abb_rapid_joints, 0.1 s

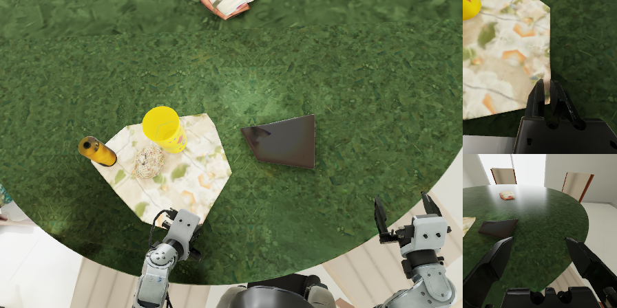R joints -27 -8 -32 -50 -24 72 67, 308 -204 160, 93 27 -26, 27 -96 -2, 82. L joints 11 36 27 -53 -27 80 -24, 193 216 16, 59 -19 -78, -33 -95 -1, 9. Camera 145 24 866, 27 16 -95, 19 -97 -11
T_ROB_R: MoveAbsJ [-27.1,-7.5,-31.8,-49.7,-24.2,72.0,66.9], vmax, fine, tool0;
T_ROB_R: g_MoveTo 81.8;
T_ROB_L: MoveAbsJ [10.8,36.3,26.7,-53.4,-27.2,79.8,-24.3], vmax, fine, tool0;
T_ROB_L: g_MoveTo 8.9;

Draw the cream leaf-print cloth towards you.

T_ROB_L: MoveAbsJ [11.4,35.5,26.9,-55.3,-29.5,81.2,-21.4], vmax, fine, tool0;
T_ROB_L: g_MoveTo 0.0;
